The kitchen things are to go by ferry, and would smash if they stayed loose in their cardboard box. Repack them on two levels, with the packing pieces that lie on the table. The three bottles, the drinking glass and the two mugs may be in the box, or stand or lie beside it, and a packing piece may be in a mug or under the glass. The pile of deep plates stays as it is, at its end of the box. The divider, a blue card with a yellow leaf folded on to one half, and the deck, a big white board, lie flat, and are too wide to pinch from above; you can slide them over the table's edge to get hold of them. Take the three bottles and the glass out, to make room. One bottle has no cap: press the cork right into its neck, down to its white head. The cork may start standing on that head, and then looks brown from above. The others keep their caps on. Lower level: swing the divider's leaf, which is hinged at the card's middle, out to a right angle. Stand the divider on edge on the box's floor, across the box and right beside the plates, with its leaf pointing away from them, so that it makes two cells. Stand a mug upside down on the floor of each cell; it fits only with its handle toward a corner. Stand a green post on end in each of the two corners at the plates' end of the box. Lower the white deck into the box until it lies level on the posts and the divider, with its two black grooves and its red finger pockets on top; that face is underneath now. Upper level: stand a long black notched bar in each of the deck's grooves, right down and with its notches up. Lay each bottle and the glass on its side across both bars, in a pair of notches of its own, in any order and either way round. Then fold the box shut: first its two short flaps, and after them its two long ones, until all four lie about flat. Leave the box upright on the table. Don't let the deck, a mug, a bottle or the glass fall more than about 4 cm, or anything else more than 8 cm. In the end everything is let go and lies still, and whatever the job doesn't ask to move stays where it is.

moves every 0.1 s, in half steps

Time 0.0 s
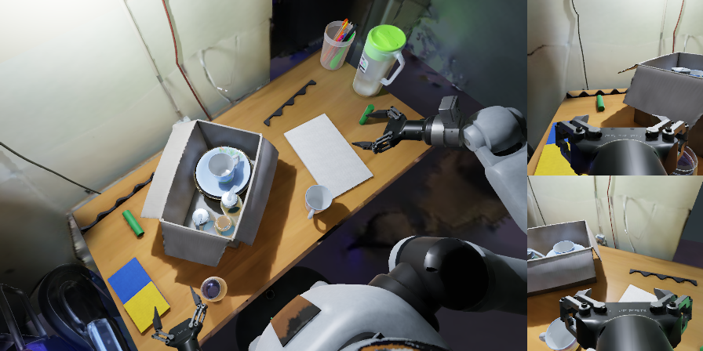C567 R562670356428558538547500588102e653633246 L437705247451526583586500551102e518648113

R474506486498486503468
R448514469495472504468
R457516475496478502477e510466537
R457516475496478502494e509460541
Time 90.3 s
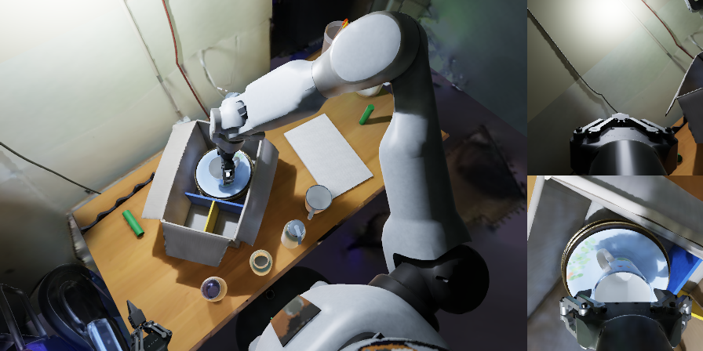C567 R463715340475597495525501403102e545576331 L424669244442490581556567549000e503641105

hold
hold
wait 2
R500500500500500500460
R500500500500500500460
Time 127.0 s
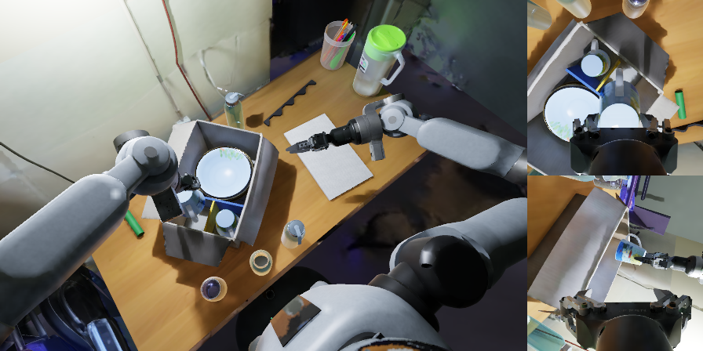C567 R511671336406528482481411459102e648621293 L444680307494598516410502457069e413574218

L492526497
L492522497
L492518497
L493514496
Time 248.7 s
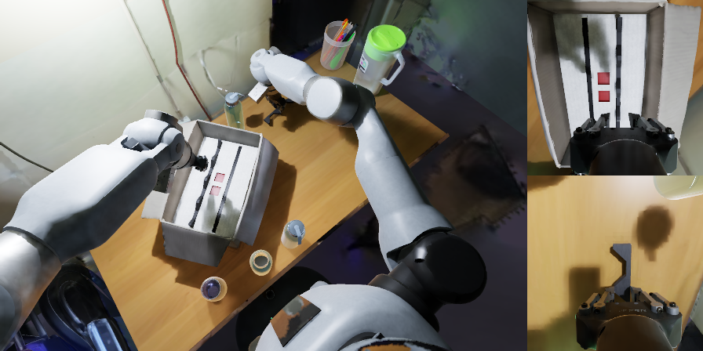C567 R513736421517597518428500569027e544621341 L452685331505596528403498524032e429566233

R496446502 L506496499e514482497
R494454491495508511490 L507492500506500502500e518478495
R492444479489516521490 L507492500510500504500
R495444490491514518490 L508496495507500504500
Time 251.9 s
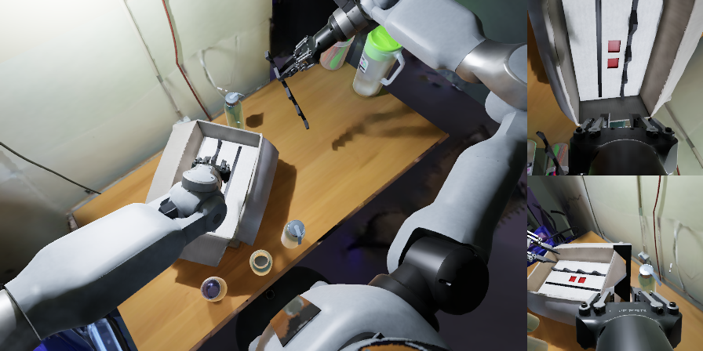C567 R508654389426565482495522597027e614599329 L466672332495575566404479517033e420568223

R498460473482506517490 L513492499507502500500
R491458470476506523490 L515490498510502499500
R490470479472508525490 L517488499510502495500e484518492
R491482485470508524490e508510495 L518490497509502494500e480520490
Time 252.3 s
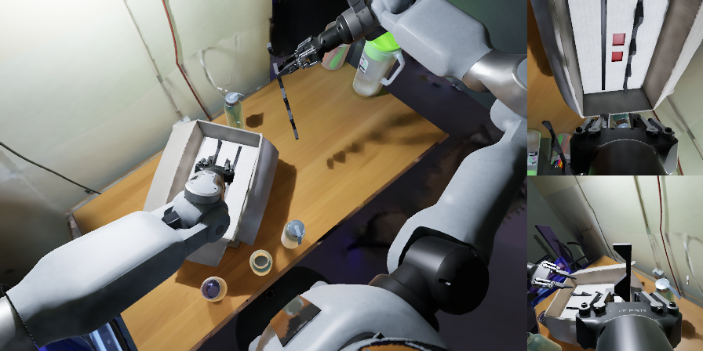C567 R505645384415547476495538592027e618602327 L469670332498570571403480517033e418569221

R488490490472508522490e499506502 L514490500507502493500
R486492496472506522490 L515492498505504492500
R482500498472506522490 L510494499504504490500
R481506500472506522490 L510496499502506489500
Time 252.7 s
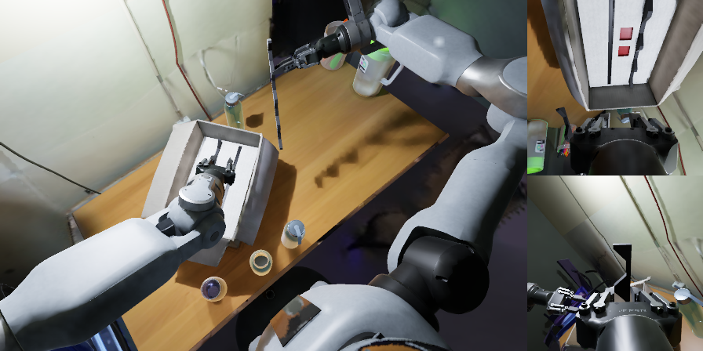C567 R501642382407526472491556582027e617604328 L471669331504568573403486519033e415572219

R475508494470508521490 L507496500500506488500
R473512490469510518490 L503498499498504489500
R470520481467510514490 L499500502498502489500
R470524476466512512490 L499500502498502489500
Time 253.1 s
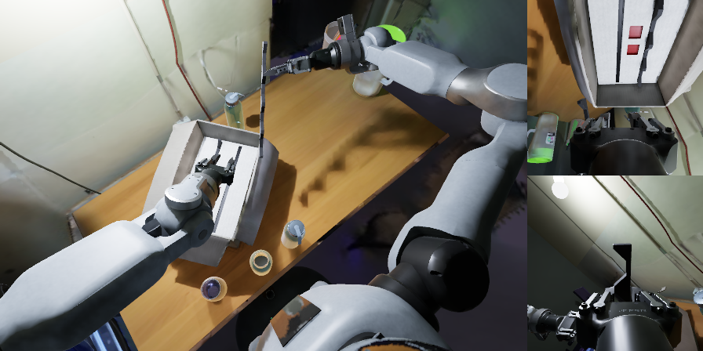C567 R495644381403507477489573568027e617608329 L473668331513568572403495522033e412574215

R467536462468514506490 L499500502498504489500
R466542452467516500490 L498498503499504490500
R466544445470514495490 L496500502498502492500
R468546442475514491490 L497502501497504493500
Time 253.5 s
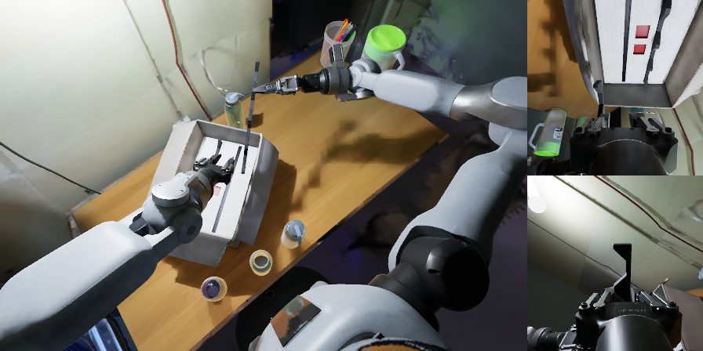C567 R489653374401505488498586551027e622611325 L474668331520568571403502526033e410576212

R477534454481510493490 L497500501497502493500
R478532453482510491490 L494500501497500493500
R476534459483512489490 L499502502497502493500
R478530453484508492490 L499502502499502494500
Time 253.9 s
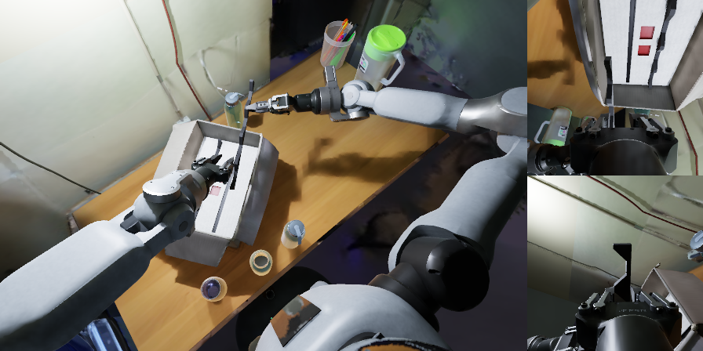C567 R484661365401512496509592539027e626613322 L474668331525568569404507527033e409577211

R487514473490506496490 Le490514494
R490512479493504496490 L497500501499502497500e492514495
R487516482492506495490
R487514480493506496490 L495498504499500497500
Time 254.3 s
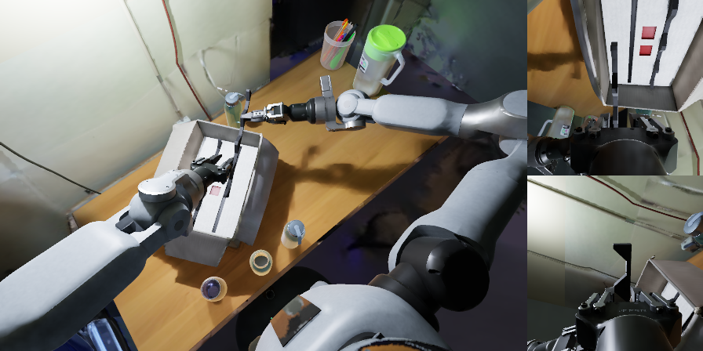C567 R482665361401516499515593533027e627613321 L474668331527568569404509528033e408579210

R490512482495504497490 L499500502
R494510487494504498490 L498500503499500497500
R495508490495504497490
R496510491
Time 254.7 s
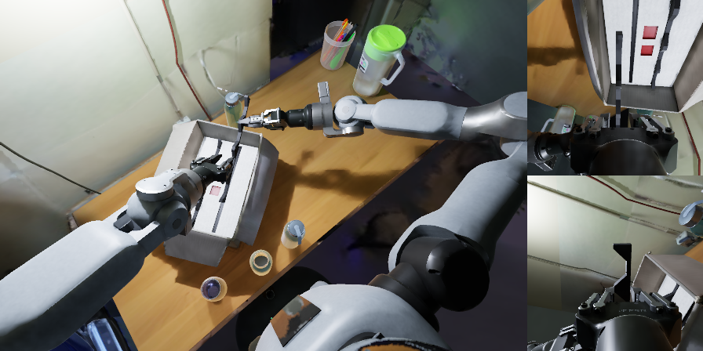C567 R480667358402518501518594529027e628614321 L474668331528567568405511528033e408579210

R495504492496502500490 L500500500501500498500
R496506495
R495508492497502498490 L499500502499502497500
R495508492 L500500500
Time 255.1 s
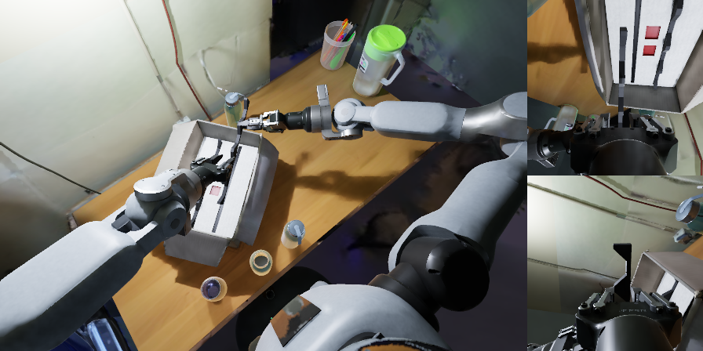C567 R480668357402519502519595526027e628614321 L474668331530567568405512529033e407580209

R496502495 L494500501
hold
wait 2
L503512514
L508522524
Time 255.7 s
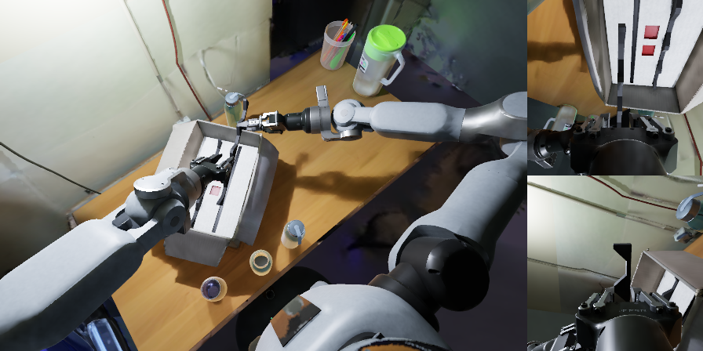C567 R479669357402519502519595526027e628614321 L474670332530567568405513529033e407580211

L510522525
L505516522
L503512518
L503510514502498501500
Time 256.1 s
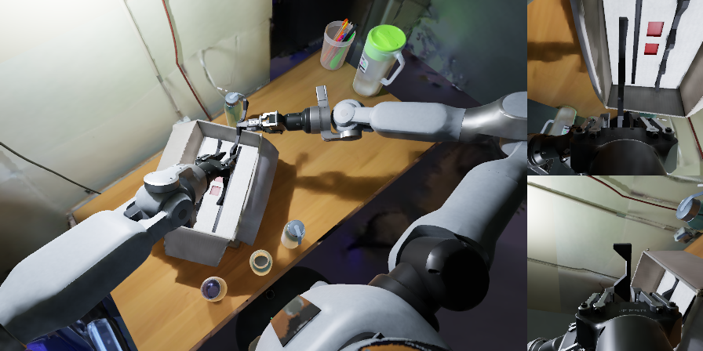C567 R479669357402519502519595526028e628614321 L476673336530567568405513529033e408582216

L503508514
L504508512
L503508514
L503508514
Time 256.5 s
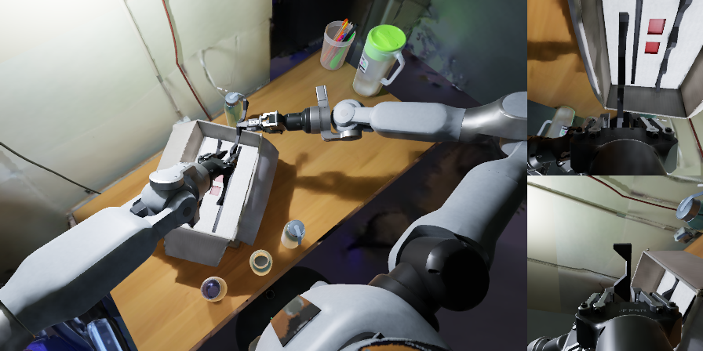C567 R479669357402519502519595526028e628614321 L476675338529567568405512529033e409583219

L502504508
L500500504
hold
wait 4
L502498501502500501467
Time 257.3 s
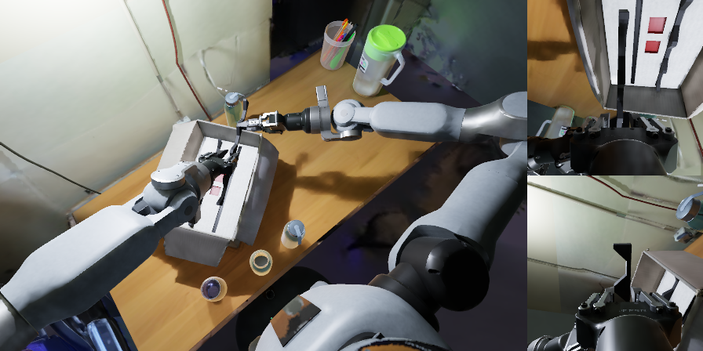C567 R479669357402519502519595526028e628614321 L476676339529567569405512529027e409584220

L500498500502500501467
L501500498500500500479
L501502498500500500491
L501502498500500500491
L501502498500500500491
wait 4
R500500500500502500540
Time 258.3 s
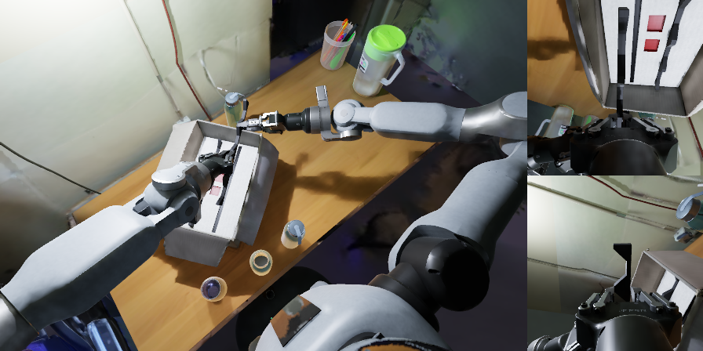C567 R479669357402519503519595526030e628614321 L476676339529566569405511528010e409584220

R500500500500502500540
R501500498500500500540
R503500499500500500540
R502500501500500500527
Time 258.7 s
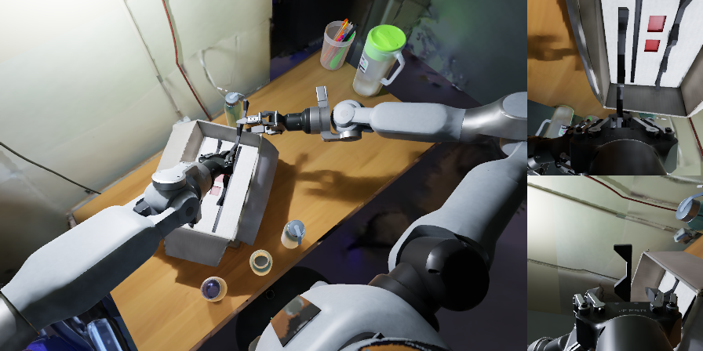C567 R479669357402519503519595526083e628614321 L477676339529566569405511529010e409584220

R500500500500500500515
hold
hold
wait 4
R530498493503494499500
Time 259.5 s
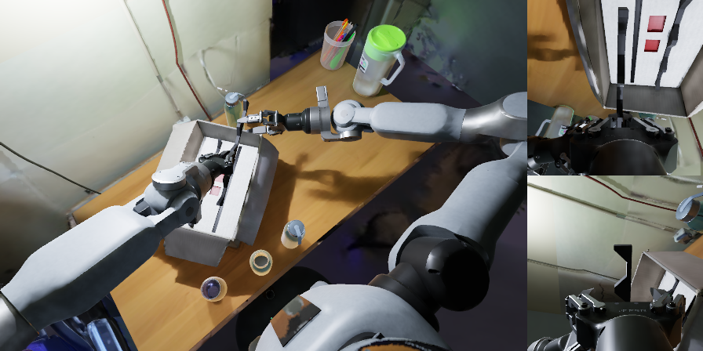C567 R480669356402520502519594527092e629614320 L476676339529566569405511529010e409584220

R560496488507490500500
R559492500508496503500
R532500494511492502500 L489520481491500506491
R514506485515484502500 L475540461482500513491
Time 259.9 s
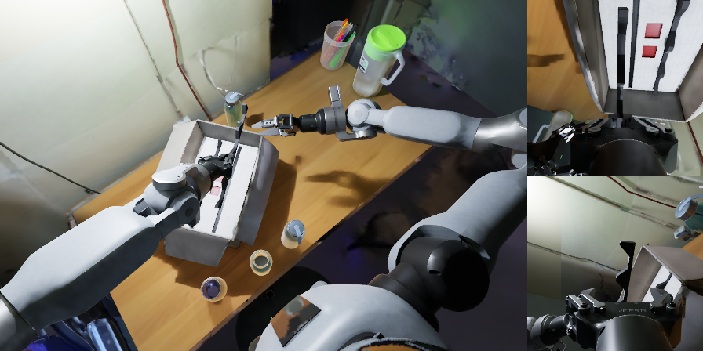C567 R489669353402519495516592535092e634616314 L475679336527570566405510528010e410583220

R510512485516482501500 L472548454480500516491
R508514491510490499500 L485528471489500510491
R510516485513484501500 L494510480484498514491
R512520474522474502500 L492504479474494522491
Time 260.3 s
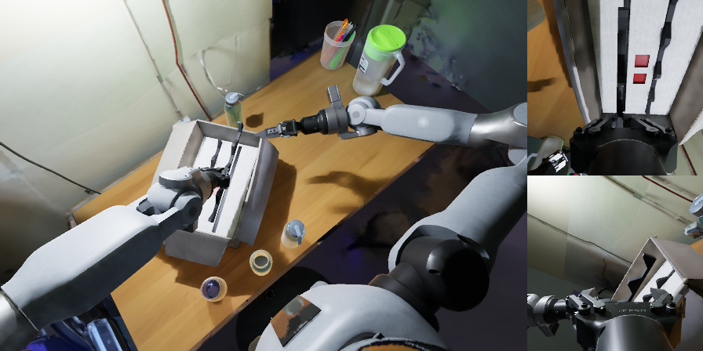C567 R491671349403518484509587548092e632616316 L471685329518582555403504525010e412580222

R513524480521476501500 L493522493485498516491e518494531
R512520484518480502500 L486548500496498507491e495534523
R511518486516484501500 L484566492496496502491
R509516487516484501500 L493562500
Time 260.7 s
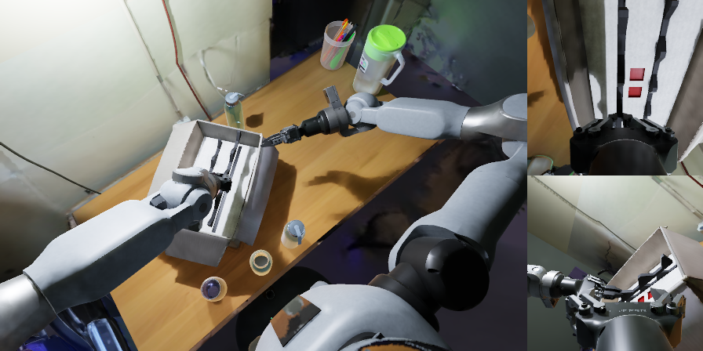C567 R493674345406520474501581559092e629614320 L469693328512585551403499524010e413582227

R508516484516482501500 L498566503503500499491
R510516485516484501500 L499574502504500498491
R507510493509490501500 L497548501e489544510
R509514487513484501500 L500518500e492524502
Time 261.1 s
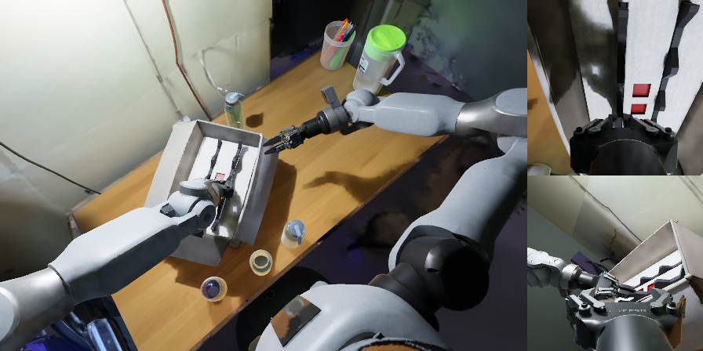C567 R495677341410522464491573568092e626613323 L469706328513584552403500524010e412591230

R513522475522474502500 L498496506
R516524472524472503500 L500496504
R517526473524472503500
R517526473523470505500
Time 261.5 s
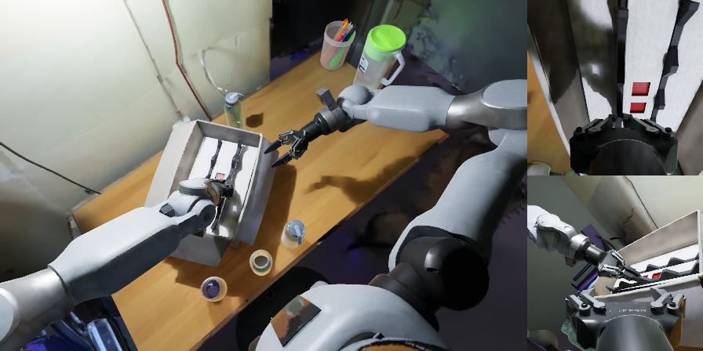C567 R499682334418527450473560576092e621612327 L469706328513584553403500524010e412591230

R517524473523470505500
R519526474523470505500
R520524472520470506500
R522524474520470506500
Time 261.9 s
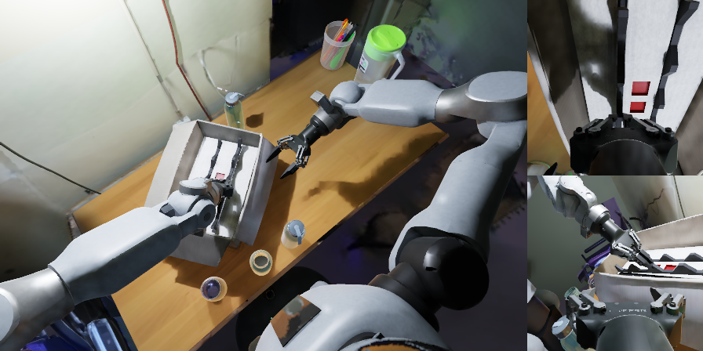C567 R503687327430533437453545576092e615611331 L469706328513584553403500524010e412591230

R521524475520468506500
R519522474519468507500
R519520474518468509500
R521522475516468508500
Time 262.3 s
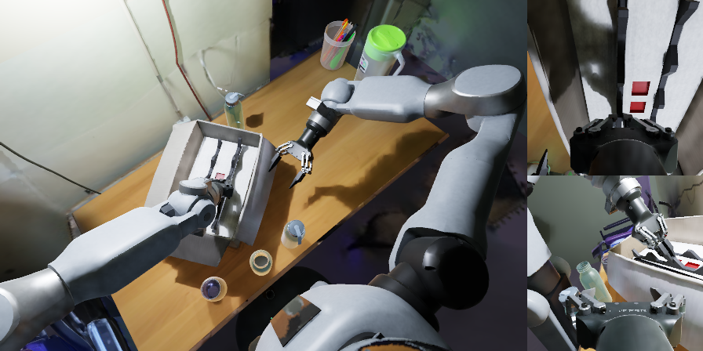C567 R508692321444539427434532568092e609610334 L469706328513584553403500524010e412591230

R520522477517466506500
R521520475519466507500
R518518476518468509500
R519518474516466508500
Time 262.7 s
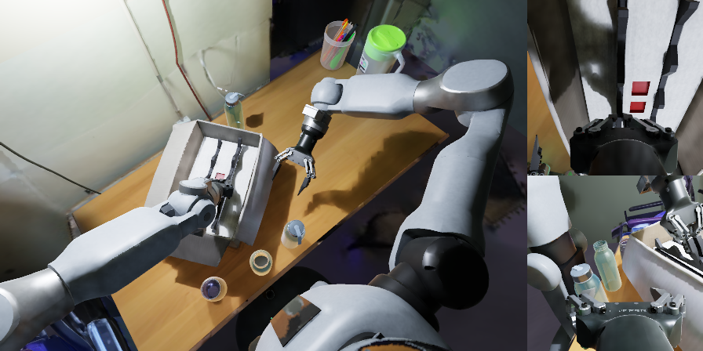C567 R514697316461547421417520553092e604609336 L469706328513584553403500524010e412591230

R520518472516466508500
R520520472518466509500
R520520472518466509500
R514514474515468510500
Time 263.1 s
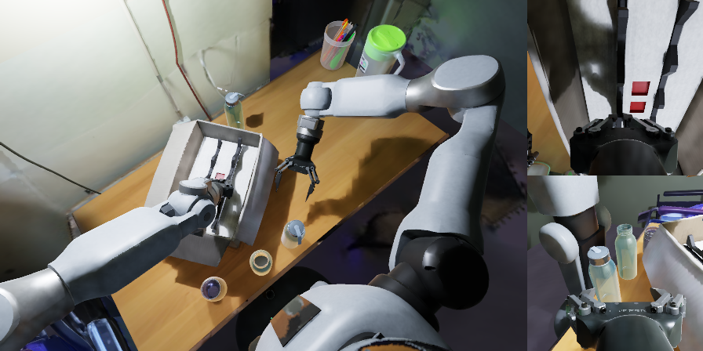C567 R519703311478556420406509532092e600608338 L469706328513584553403500524010e412591230

R512510477512474508500
R509508482510480506500
R503502492507488504500e490486501
R502500494505490503500e490486501
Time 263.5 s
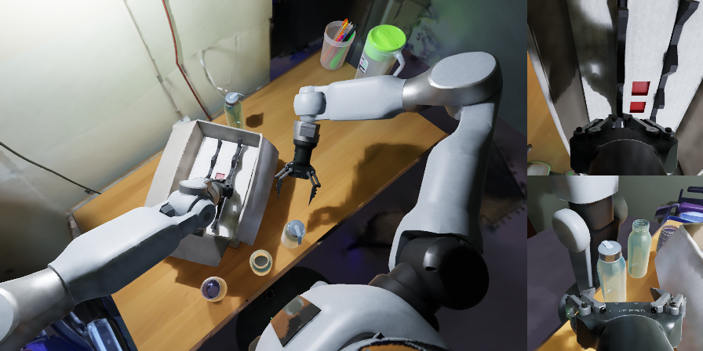C567 R521705308486560421402504520092e598607339 L469706328513584553403500524010e412591230

R505504492505490503500
R506506490505490503500
R505504492505490503500
R504502493505492503500
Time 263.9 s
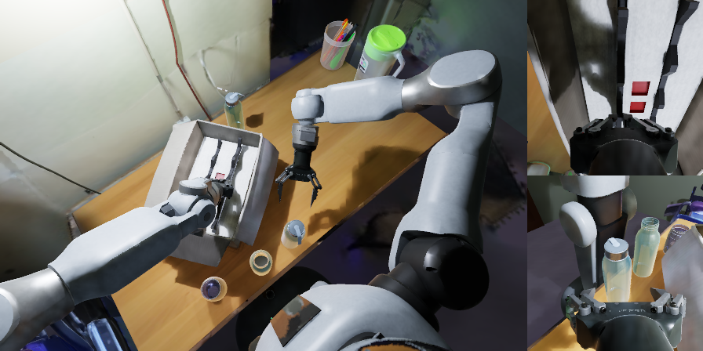C567 R523706306491563423401502513092e597606339 L469706328513584553403500524010e412591230

R502502494505492503500
R502502494505492503500
R500502496503494502500
hold
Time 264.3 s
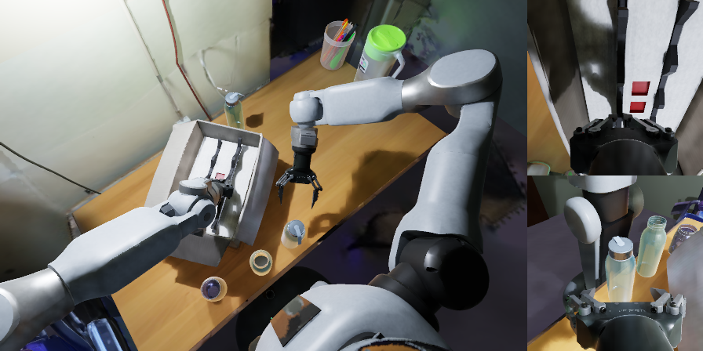C567 R524707305494564424400501509092e597606339 L469706328513584553403500524010e412591230

hold
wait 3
L499504497
L499508497
L499512497
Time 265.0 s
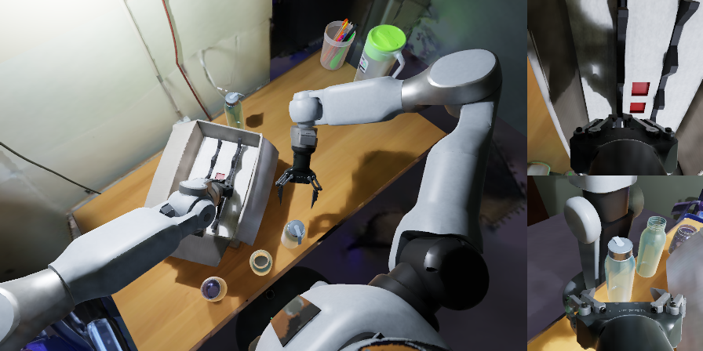C567 R523707305494565424400500509092e597606339 L469706328513584553403500524010e411592230

L499514497
L500514500
L500514500
L500510493
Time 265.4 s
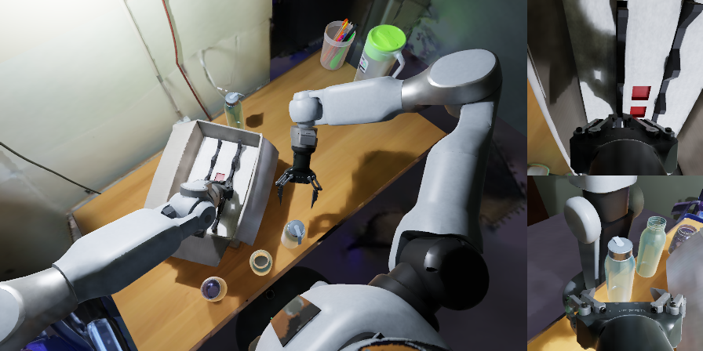C567 R523707305494565424400500509092e597606339 L469709328513584553403500524010e411593231

L499504487
L499502490
L500504496499500502491
L501508498496500502491
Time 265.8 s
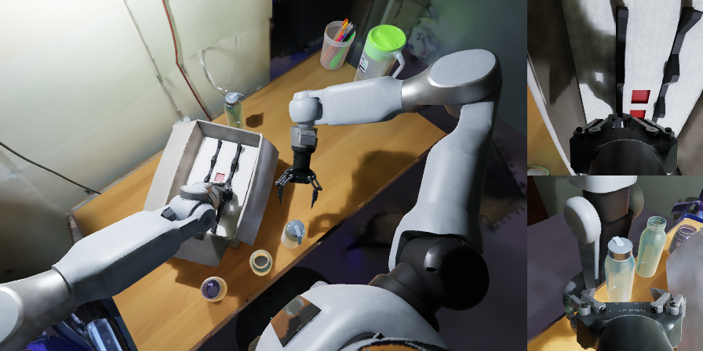C567 R523707305494565424400500509092e597606339 L469710327512584553403499524010e411594231

L501510498493500503491
L500510500493500503491
L499510502e500512504
L499508502e496516500
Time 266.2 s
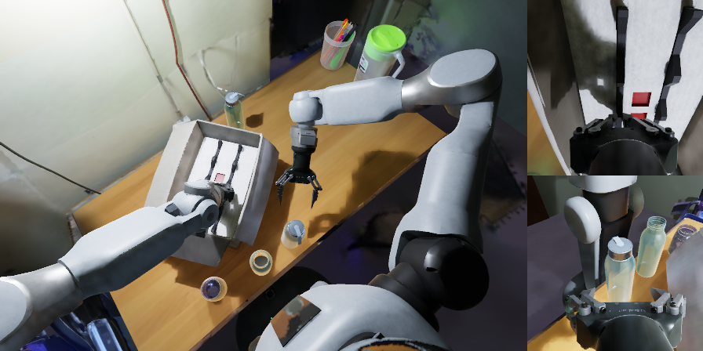C567 R523707305494565424400500509092e597606339 L469711327511586550403498524010e412594233

L500506500
L501504498
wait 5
L500500500
hold
hold
hold
L500500500500500500515
L500500500500500500515
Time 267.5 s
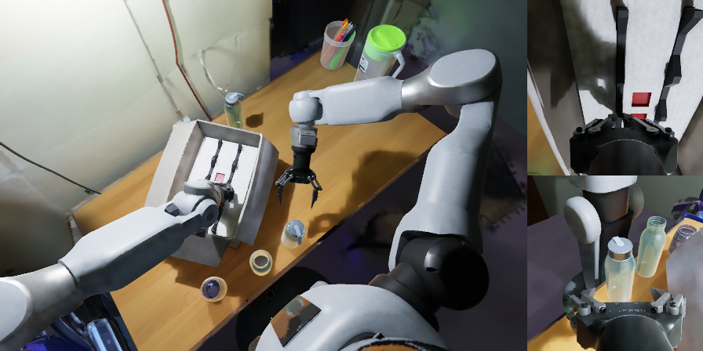C567 R523707305494565424400500509092e597606339 L469712327511586550403498524015e412595232

L500500500500500500512
hold
hold
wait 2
L500466500
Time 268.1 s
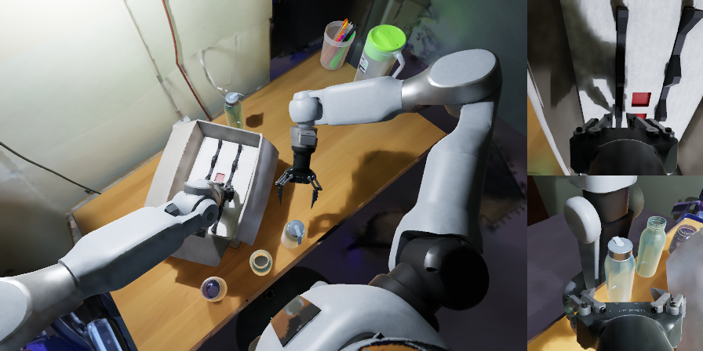C567 R523707305494565424400500509092e597606339 L468711327511586549403499524023e412594232

L500430500
L501406506
L503410502
L504412500e495466466
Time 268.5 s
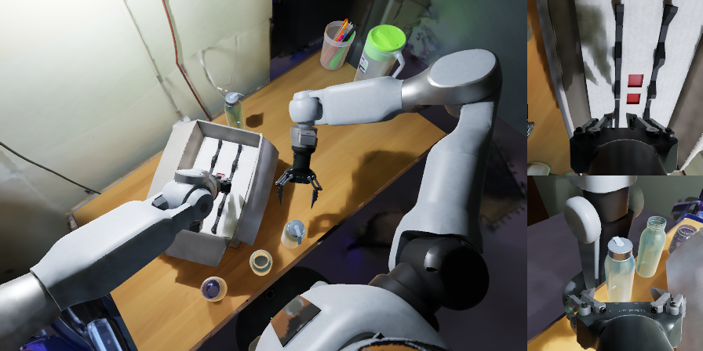C567 R523707305493565424400500509092e597606339 L468694327511586549403499524023e412585227

L503410502e498466466
L503446502
L503482502
L502502497
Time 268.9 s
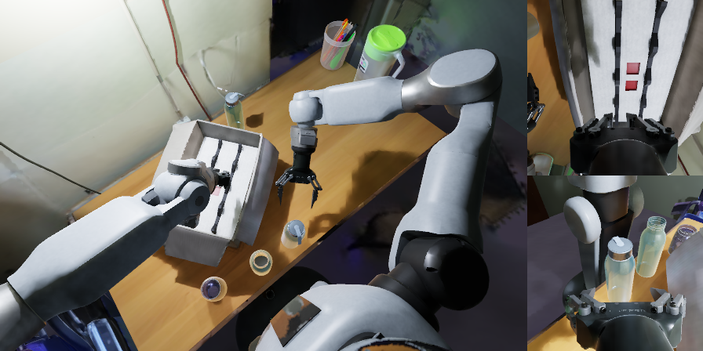C567 R523707305493565424400500509092e597606339 L469685327511586550403498524023e412582223

hold
hold
R501518477
R499538454
R503544440
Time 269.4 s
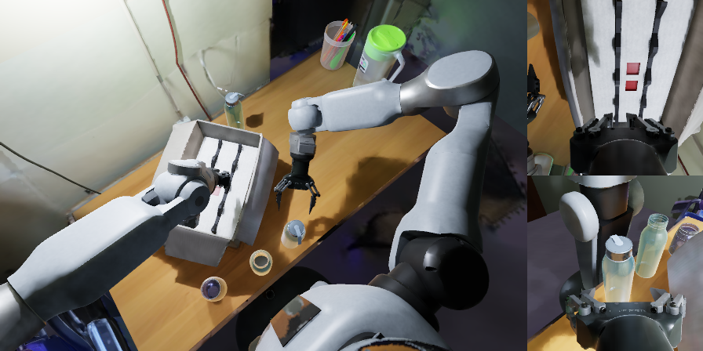C567 R522711300493565425400499509092e597607339 L469685327511586550403498524023e412582223

R505530456
R504524464
R501526469
R503526469e502526501
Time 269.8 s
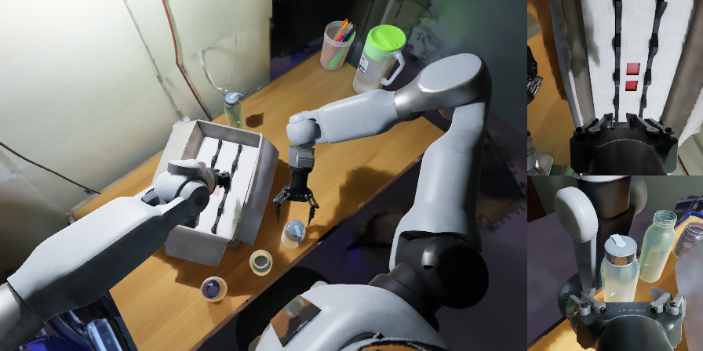C567 R522717293493565424400499508092e595609340 L469685327511586550403498524023e412582223

R503522473e504526500
R500516478
R501512484
R503510488
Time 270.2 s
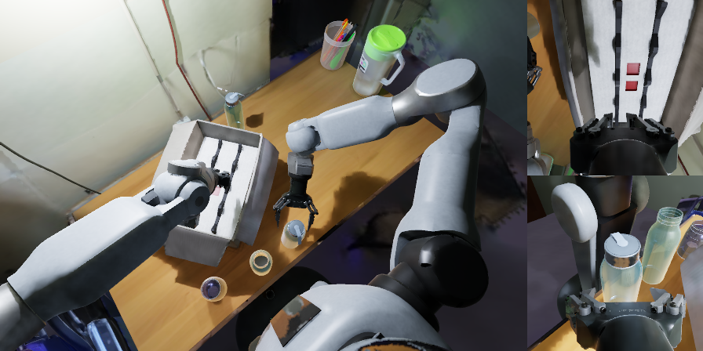C567 R522720290493565424400499508092e595612340 L469685327511586550403498524023e412582223

R503510488
R502510489
R503510488
R502510489
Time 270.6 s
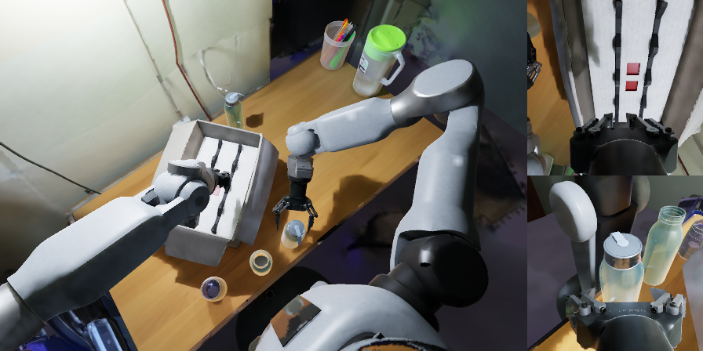C567 R522721288493565424400499508092e595613340 L469685327511586550403498524023e412582223

R502508489
R504504493
R505502496
R503504499
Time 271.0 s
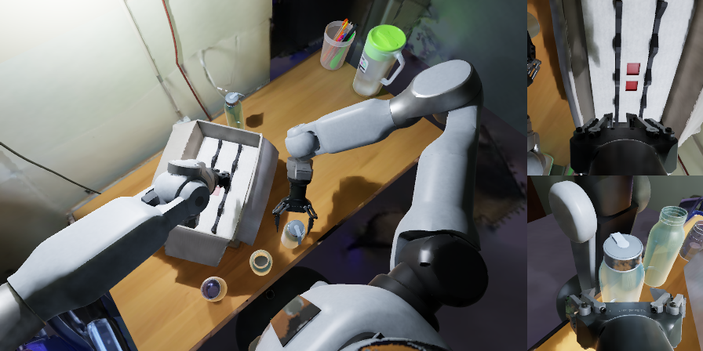C567 R522721287493565424400499508092e594613340 L469685327511586550403498524023e412582223

R503504499
R503504499
R503502499
R503502499
R503504499
R503504499499500497460
R503502499499500497460
R503502499500502500460
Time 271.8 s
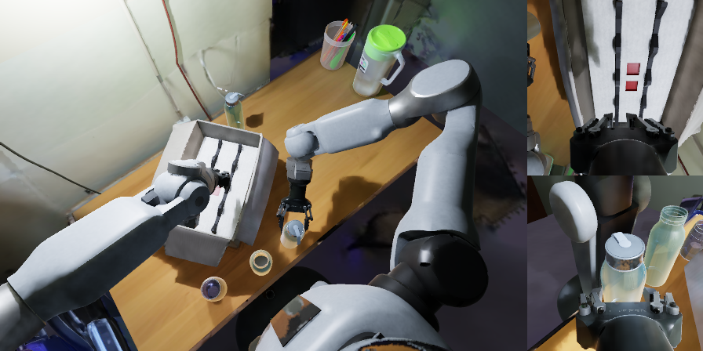C567 R522721287494565424400500508066e594613340 L469685327511586550403498524023e412582223

R503502499500502500460
R503502499500500500460
R503504499500500500460
R503504499
R503504499
R503504499
R503502499
R503502499
R503504499
R503504499
hold
R500456500 L481474467504502500500
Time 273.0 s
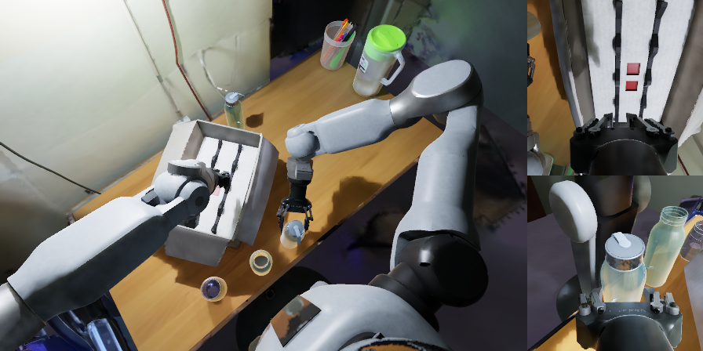C567 R522720287494565424400500508066e595612340 L468685326511586550403498524023e411581220

R497408501503500499490 L464448434506502502500
R475386505517496504490 L458436421505502503500
R460390507528490508490 L465438421505504503500
R455390504531488511490 L461440420
